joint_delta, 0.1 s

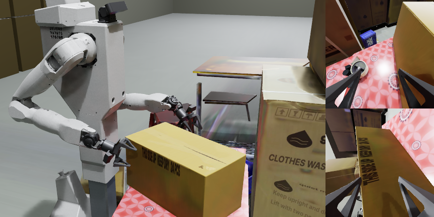R joints 50 -3 -8 128 -95 -11 -9, 322 -248 229, 93 11 -35, -34 -5 -94, 89. L joints -14 15 -7 -114 3 39 15, 525 159 233, 78 -32 -53, -40 -92 -3, 89. Camera 976 -1586 1013, -33 88 -34, 94 35 0

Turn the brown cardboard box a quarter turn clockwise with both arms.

R510488506486502486526500 L559528470543496517539500
